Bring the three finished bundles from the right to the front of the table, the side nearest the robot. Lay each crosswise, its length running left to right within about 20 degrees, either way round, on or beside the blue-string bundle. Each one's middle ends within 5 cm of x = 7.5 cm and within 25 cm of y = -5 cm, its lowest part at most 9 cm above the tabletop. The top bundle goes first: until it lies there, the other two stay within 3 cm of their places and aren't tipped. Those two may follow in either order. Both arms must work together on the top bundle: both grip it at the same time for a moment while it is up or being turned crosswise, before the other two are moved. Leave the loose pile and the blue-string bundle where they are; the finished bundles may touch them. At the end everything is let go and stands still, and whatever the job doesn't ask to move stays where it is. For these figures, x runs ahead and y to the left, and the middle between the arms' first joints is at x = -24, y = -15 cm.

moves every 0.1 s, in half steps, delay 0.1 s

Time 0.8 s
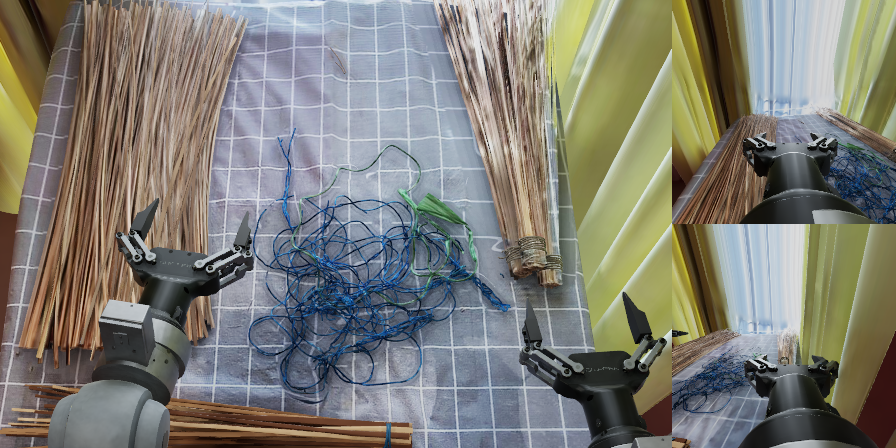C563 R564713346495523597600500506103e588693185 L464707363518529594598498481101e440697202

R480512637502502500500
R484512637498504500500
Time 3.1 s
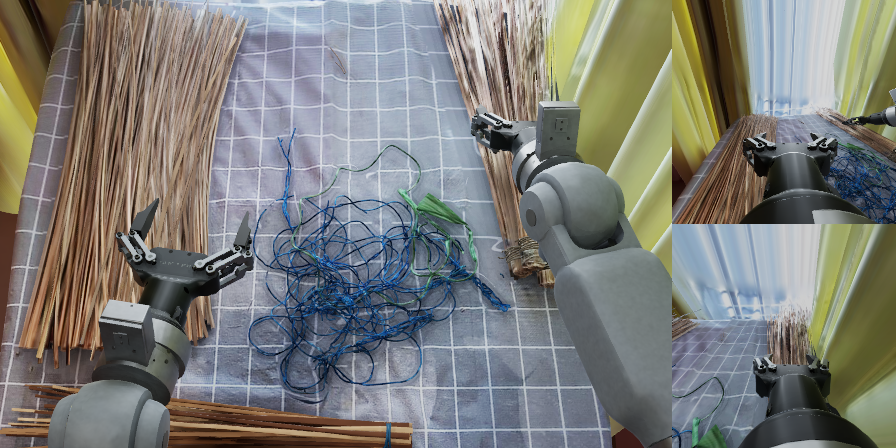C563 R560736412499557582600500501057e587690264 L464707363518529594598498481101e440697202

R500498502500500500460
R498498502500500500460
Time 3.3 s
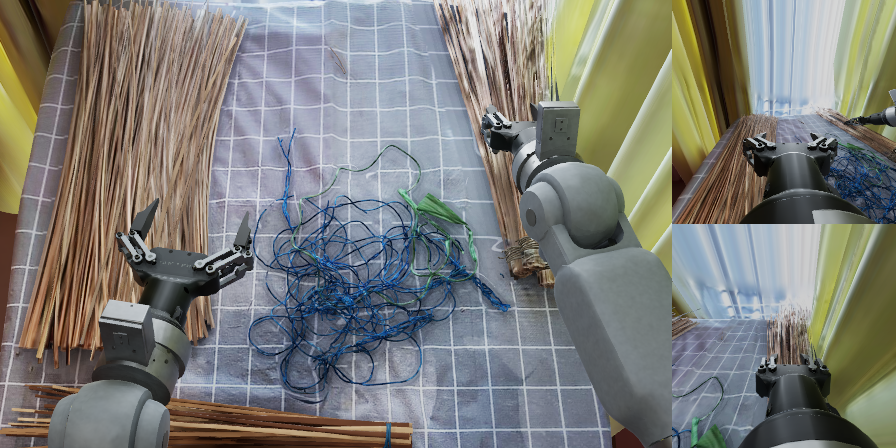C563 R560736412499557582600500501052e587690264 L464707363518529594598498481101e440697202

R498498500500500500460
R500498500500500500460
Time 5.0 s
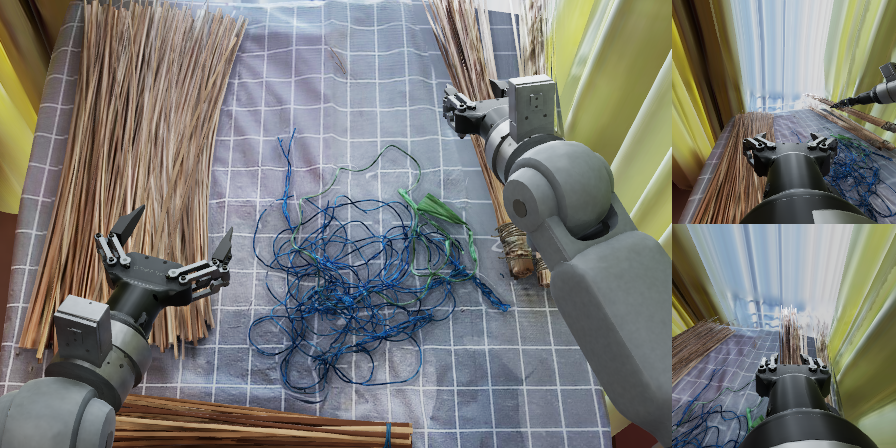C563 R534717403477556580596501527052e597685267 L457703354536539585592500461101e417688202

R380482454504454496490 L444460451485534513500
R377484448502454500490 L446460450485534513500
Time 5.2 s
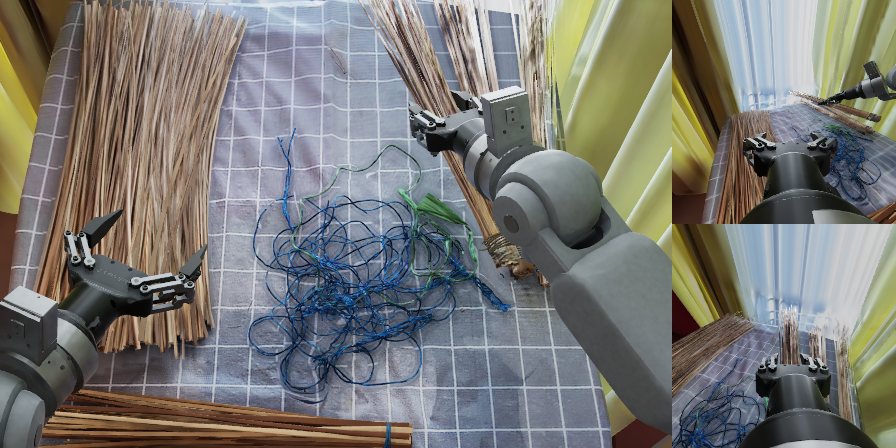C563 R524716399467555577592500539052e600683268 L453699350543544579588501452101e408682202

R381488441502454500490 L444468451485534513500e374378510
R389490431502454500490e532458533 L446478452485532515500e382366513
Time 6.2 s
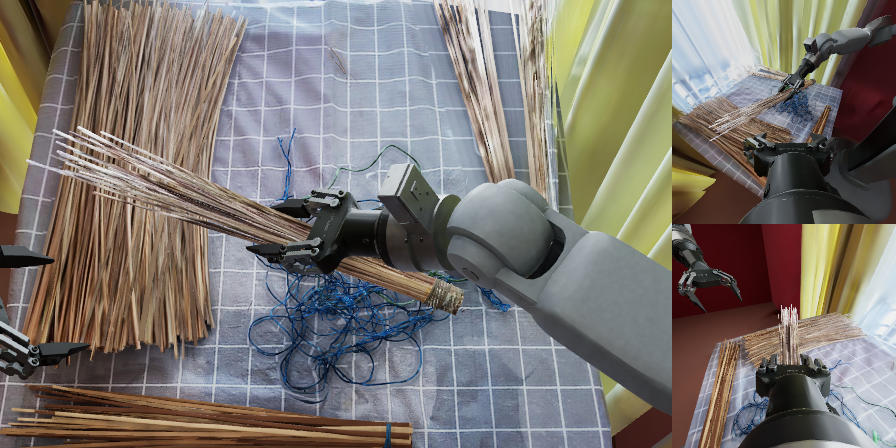C563 R475717346416552519527509596051e609669279 L436698324565573521536495407097e373632220

R450510376494456506490 L480542463485536515500
R453512382496460504490 L482540463485532513500
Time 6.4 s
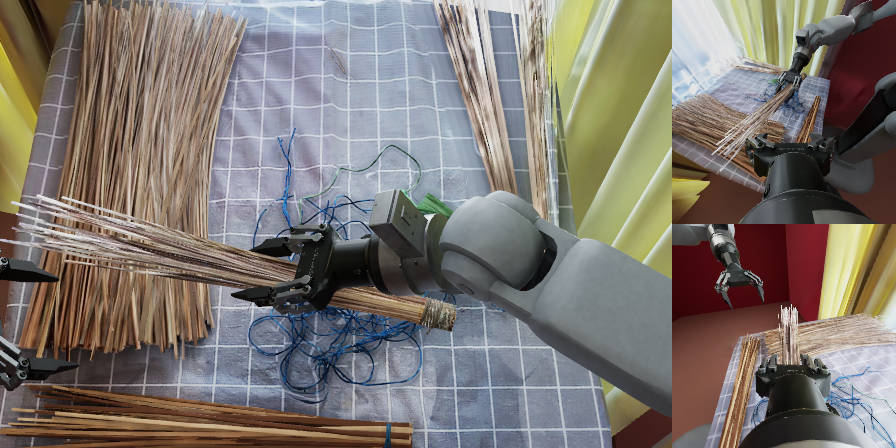C563 R472718336414550507515511598051e608668279 L435701321563577511526493404095e372626225

R453510382496460504490 L482536465486530511500
R464508408496470504490 L485530473488522509500
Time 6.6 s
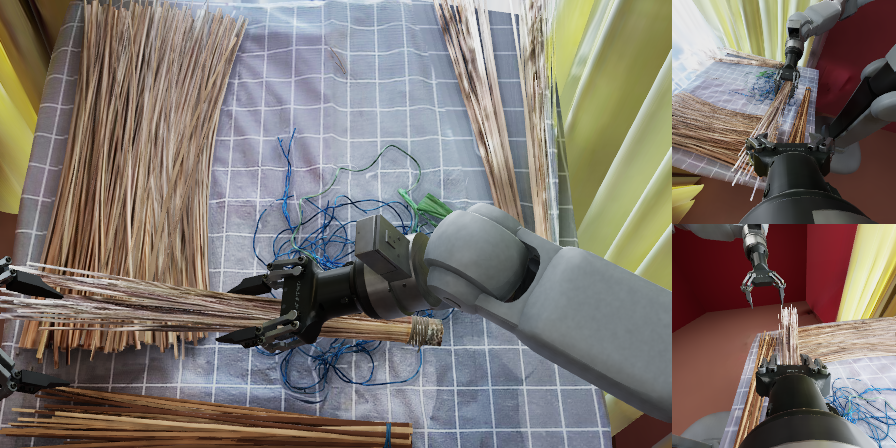C563 R467719324413549494500513599051e606668281 L434704317561579501515489402095e371618232

R473506437496478502490 L487522481492516508500
R487504471498490502490 L493512488496508504500
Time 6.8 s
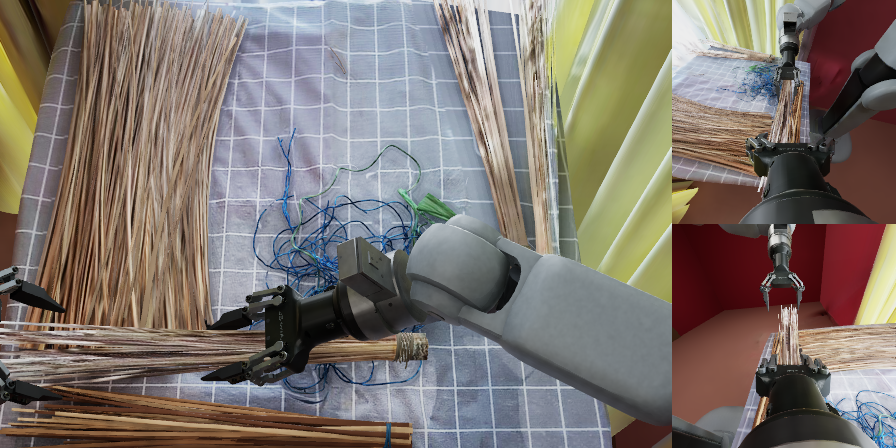C563 R464720317413548486492514599051e604669282 L432706316559581495510487401095e372614236

R494500492e494510494 L498504496
hold
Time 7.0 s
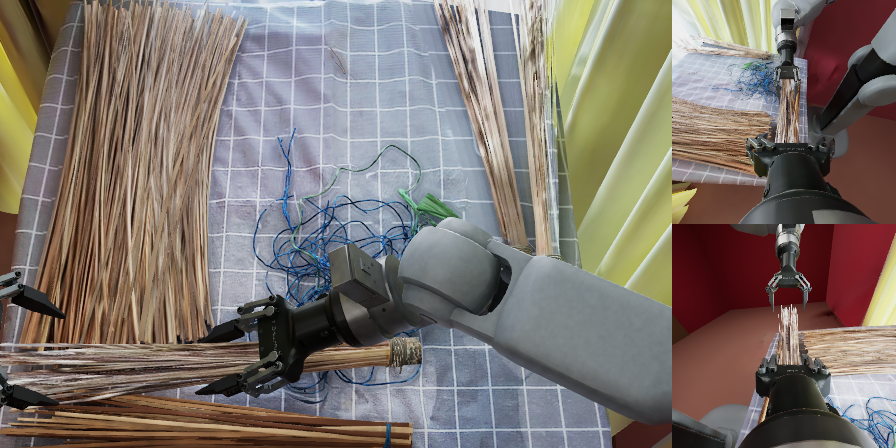C563 R463720316413548486491513599051e604669282 L432707315558581494509486401095e372613237

hold
hold
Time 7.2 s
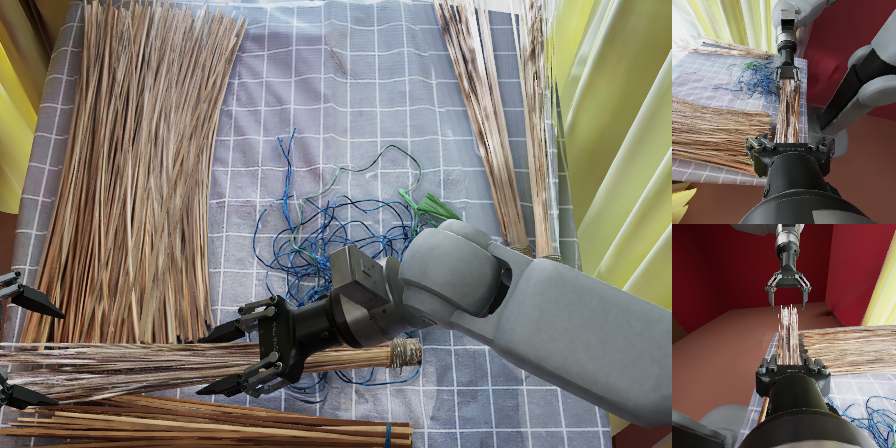C563 R463720316413548485491514599051e603670281 L432707315558581494509486401095e372613237

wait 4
L516524497500500500493
L534548496500500500493
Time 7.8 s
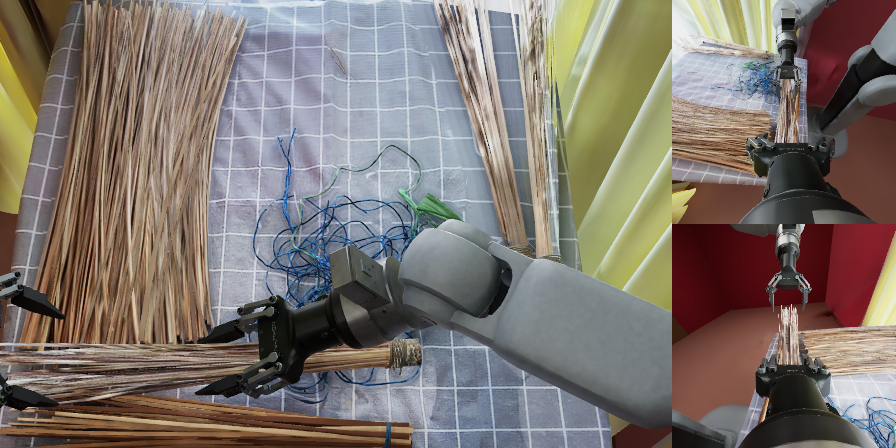C563 R463720316413547485491514599051e603670281 L433709316558581495510487401093e372611239

L539556488498502500491
L539552488498502500495
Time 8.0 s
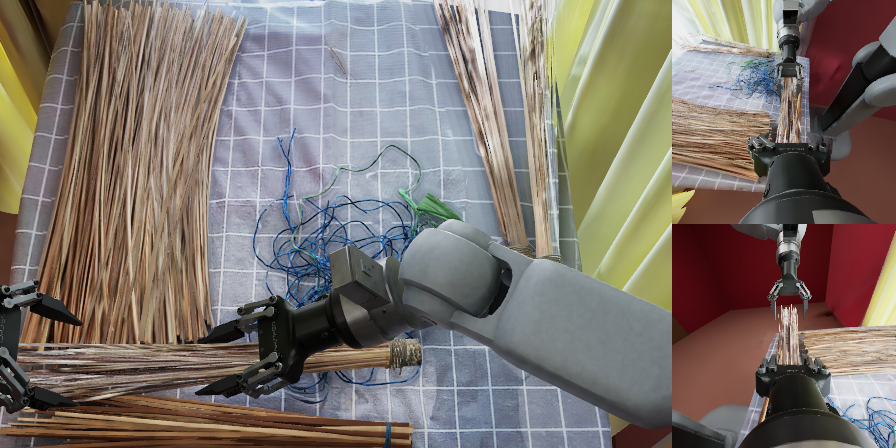C563 R463720316413547485491514599051e603670281 L437714315559581494510486401087e373609243

L522530491498502500460
L508510492498502500460
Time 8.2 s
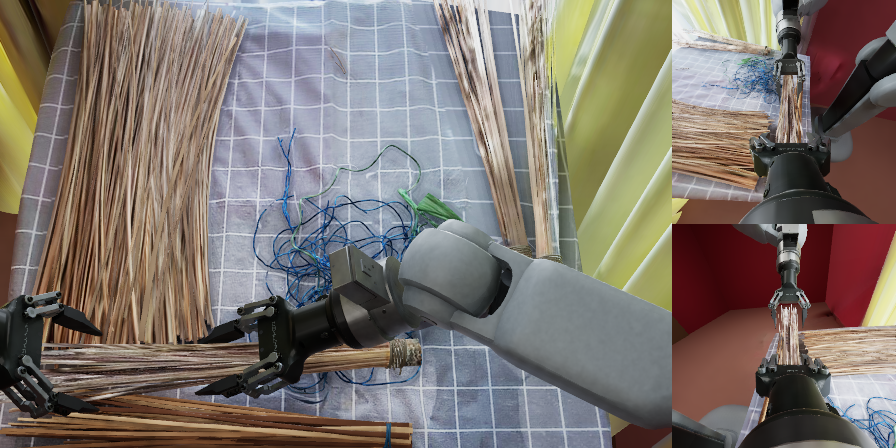C563 R463720316413547485491514599051e603670281 L440718314558581494509486401075e374607246

L502500500500500500460
L502500500500500500460
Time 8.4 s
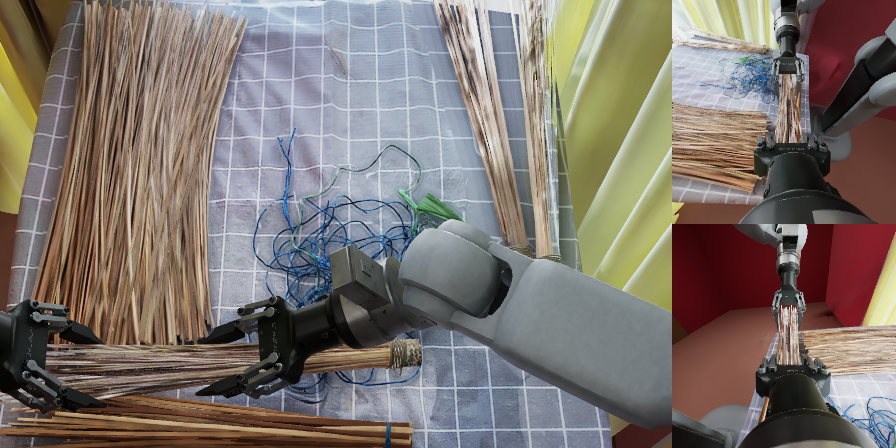C563 R463720316413548485491514599051e604670281 L440718314558581493509485401063e374607247

L502498500500500500460
L502498500500500500460
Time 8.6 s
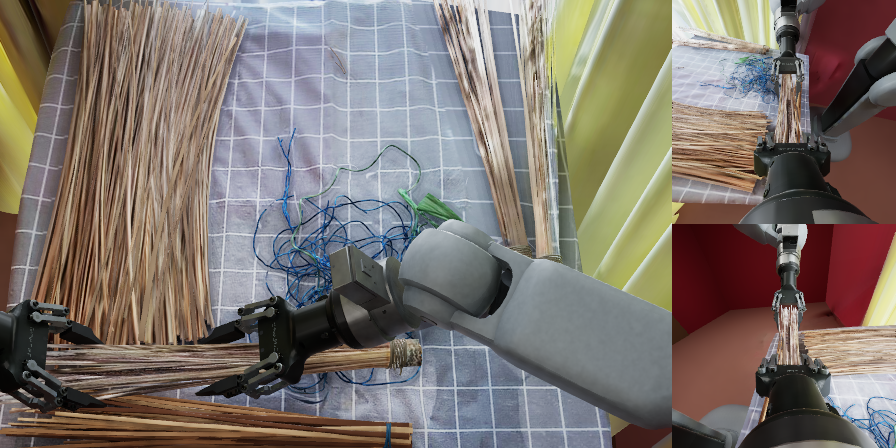C563 R463720316413548485491514599051e604670281 L440718314558581493509485401062e374607247

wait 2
R500524502 L502524500
R500548502 L502548500
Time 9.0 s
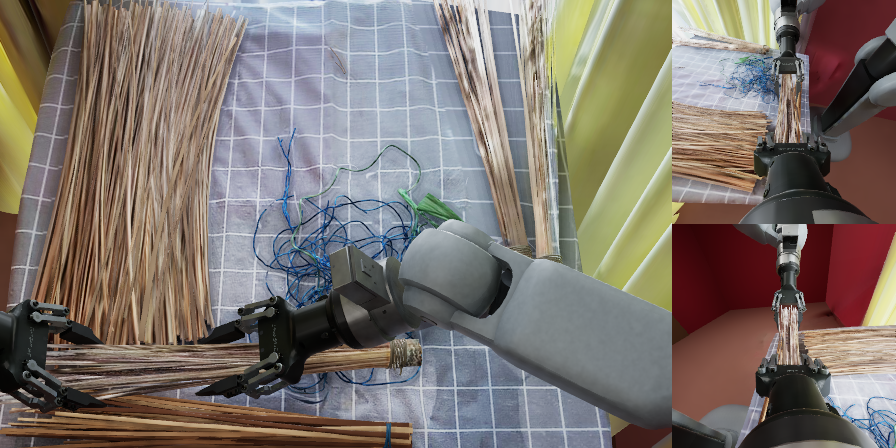C563 R464721316413548486491513599051e603670281 L440720315558581494509486401062e375606248

R498566498 L498564496
R498570498 L498568496
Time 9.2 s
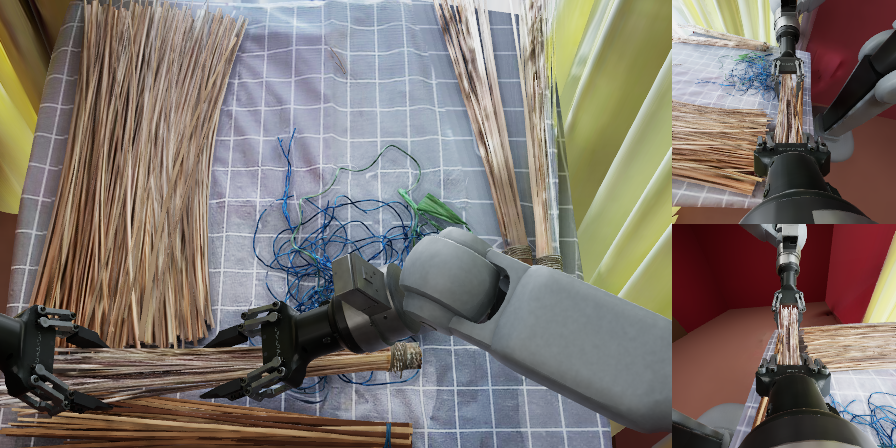C563 R464728316413548485491513599051e602672280 L440726314558581494509486401062e376606253

R498554498 L498554498
R498538500 L498538498
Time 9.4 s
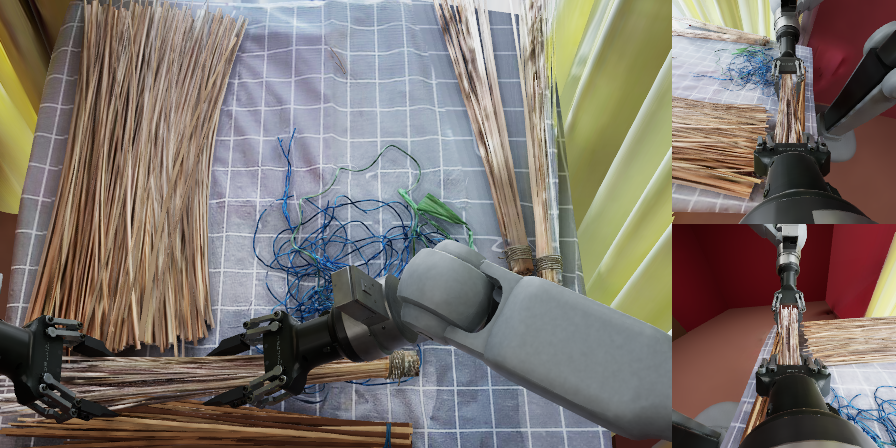C563 R464735316413547485491514599051e600674279 L440733314558581493509486401062e378606258

R498520502 L498518500
R498506500 L500506500
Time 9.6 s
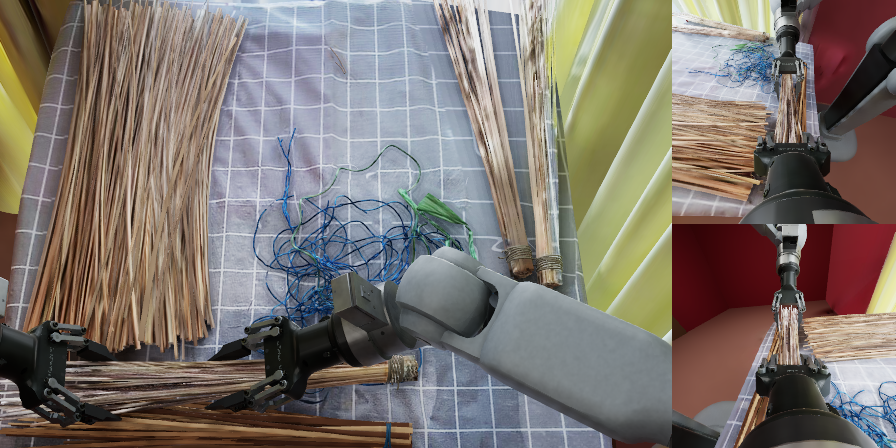C563 R464736316413547485491514599051e599674279 L440735314558581493509485401062e378606259

R498500500500500498514 L500500500500500500515
R498500500500500498513 L500500500500500500515
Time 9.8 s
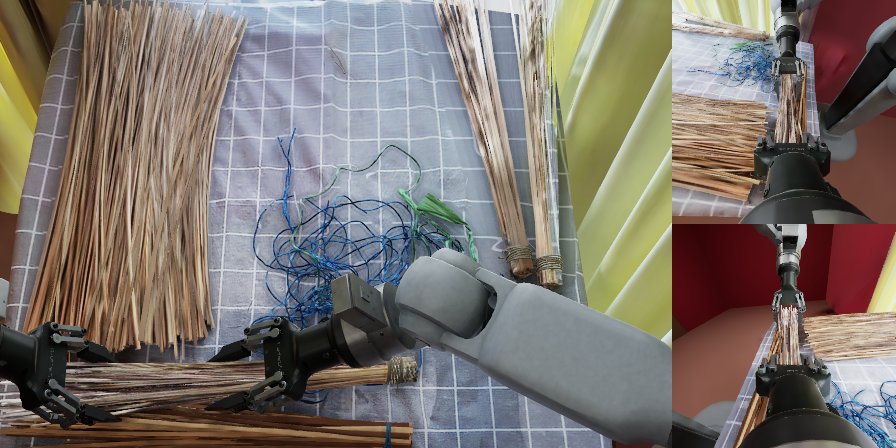C563 R464736316413548485491514599052e599674279 L440735314558581493509485401063e378606260

R498500500500500500511 L500500500500500500512
hold
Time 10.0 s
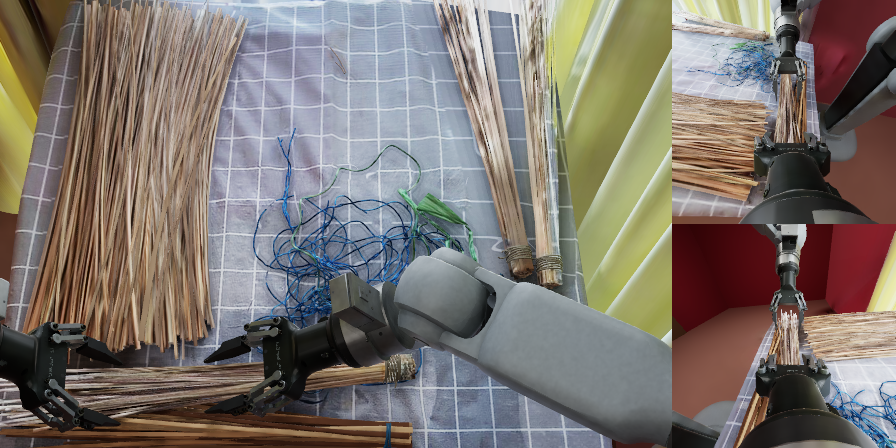C563 R463736316413548486491514599063e599674279 L440735314558581493509485401075e378606260

hold
hold
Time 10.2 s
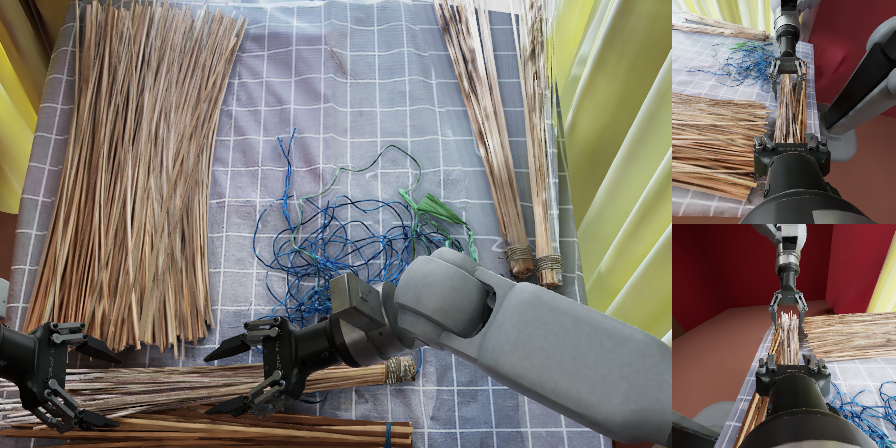C563 R463736316413548486491514599063e599674279 L440735314558581493509485401075e378606260

hold
hold
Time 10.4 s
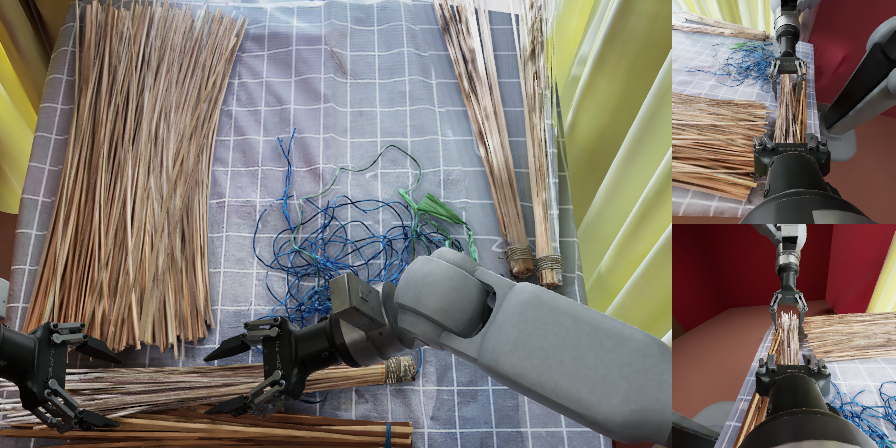C563 R463736316413548486491514599063e599674279 L440735314558581493509485401075e378606260

hold
R500470500 L500472500
R500440502 L498444500
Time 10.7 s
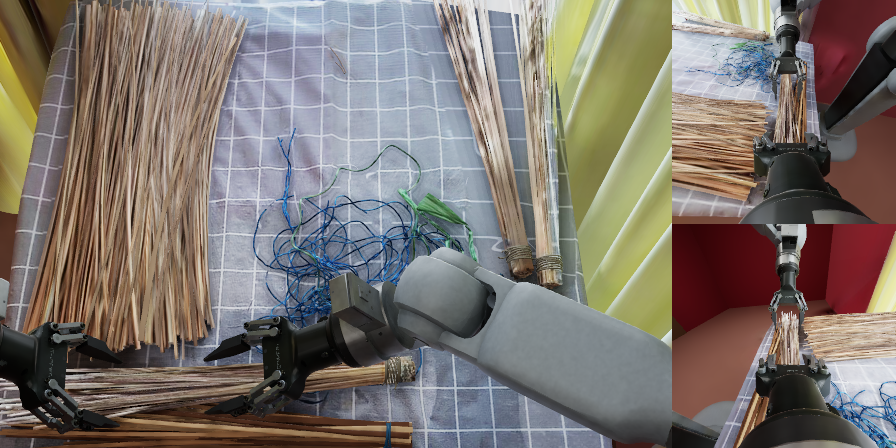C563 R463735315414548485491515598063e600674280 L440733314558581493509485402075e377606257

R501416514502498502516 L482414505
R503412520502500500515 L464398502
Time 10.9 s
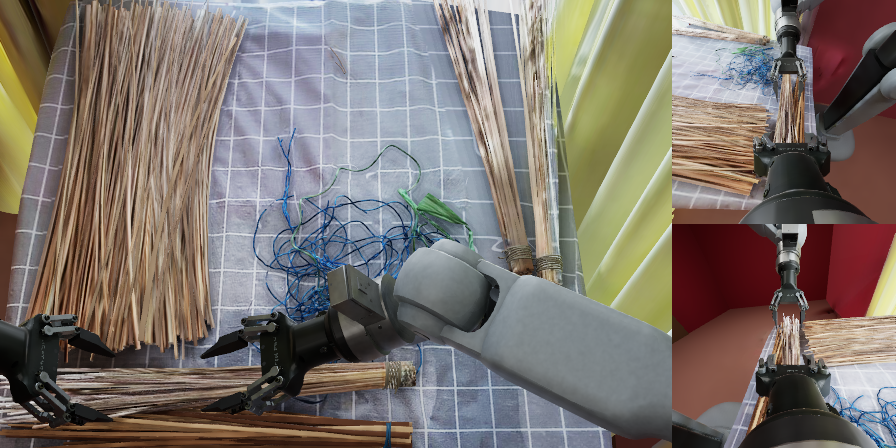C563 R463727316413548484490515598067e601671281 L438724314558581492509485402075e375606250

R503446514502500500511e508492502 L450396508
R500478506e502504496 L444400509
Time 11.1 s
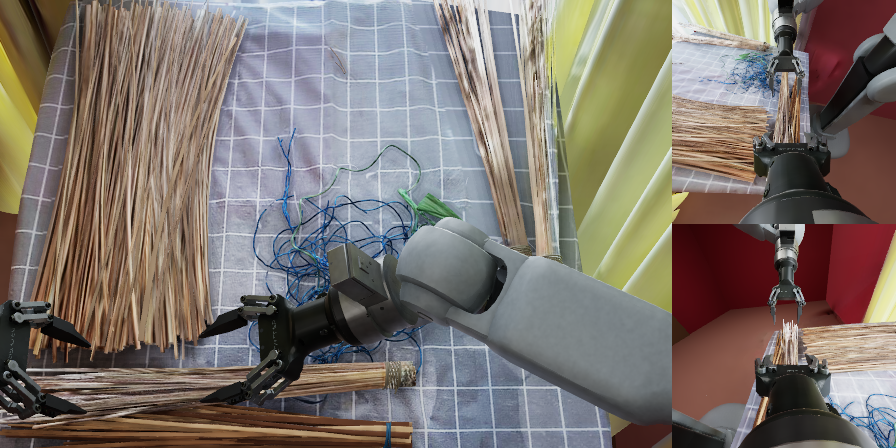C563 R463720318413548485490514599077e602670281 L431711313558581492508484402075e372611239

L453420512
L465440516
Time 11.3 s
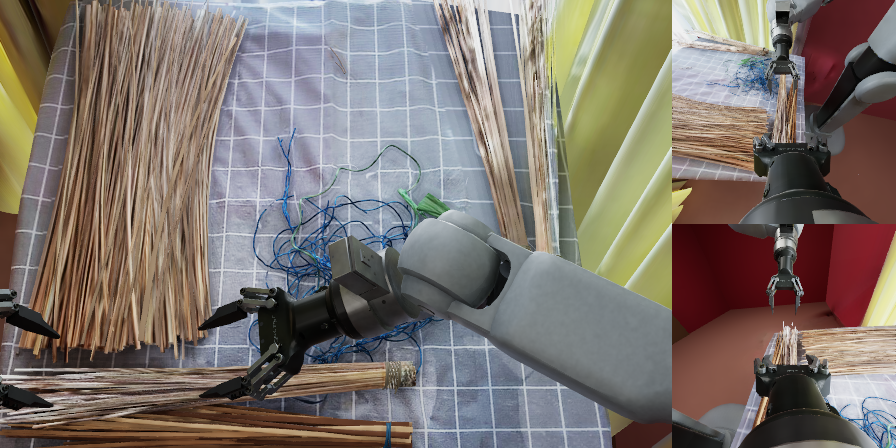C563 R463720318413548485490514599078e602670281 L427705314558581492509485402075e372614236

L482470507
L492492506
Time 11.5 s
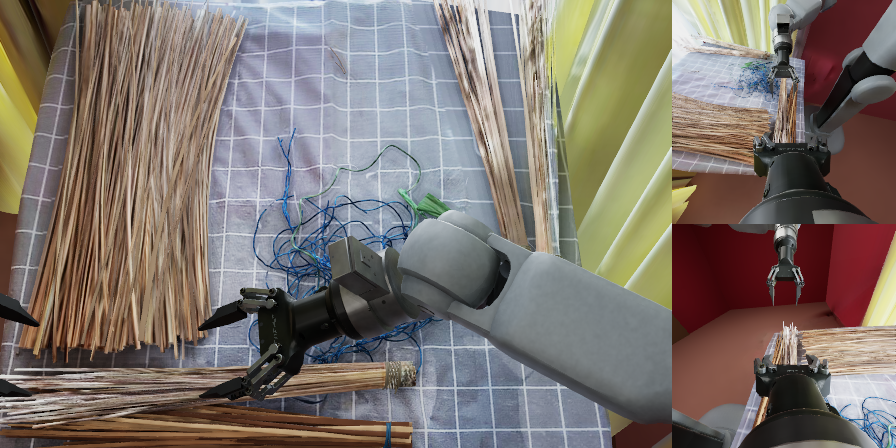C563 R463720318413548485490514599078e602670281 L425701315558581493509485401075e371616234

hold
hold
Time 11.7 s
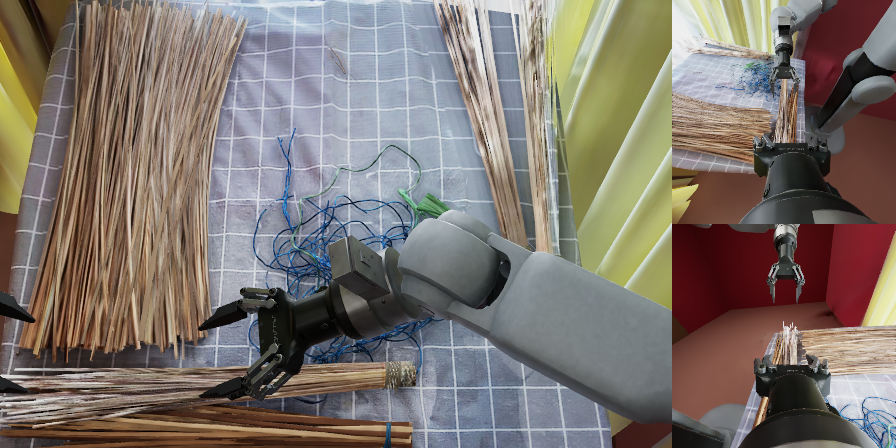C563 R463720318413548485491514599078e602671281 L425701315558581493509485401075e371616234

hold
R499498512502504502500e500504496
R494490548506516504500e498512490
R493478598510532508500e491522482
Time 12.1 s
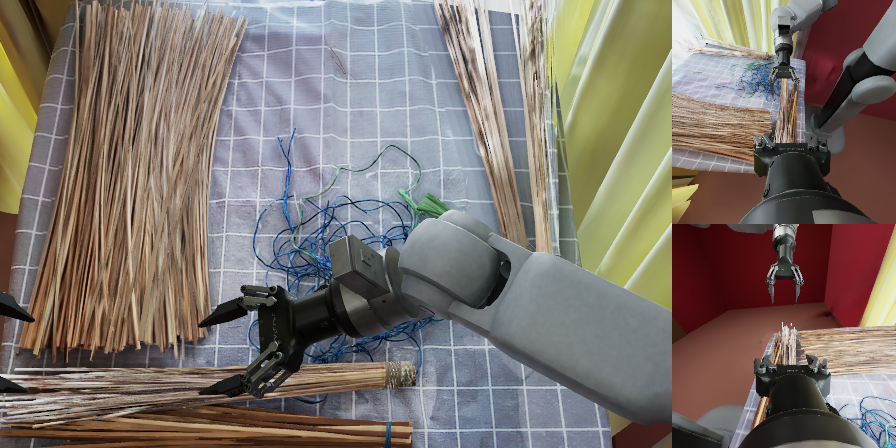C563 R463718325412547494499510599078e602672280 L425701315558581493509485401075e371616234

R503466644512546509500e487532475
R526464679512558509500e482540467
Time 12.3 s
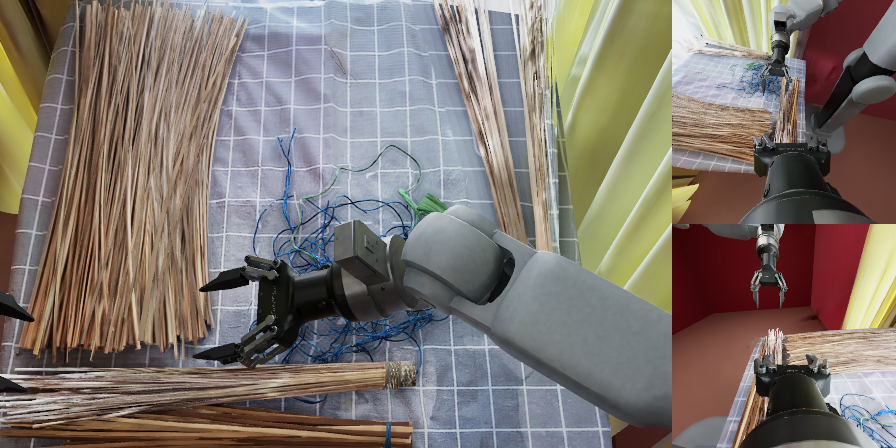C563 R463715342411544513517506598078e600676277 L425701315558581493509485401075e371616234

R563464703511570512500e480544461
R608474713508578510500e480548453
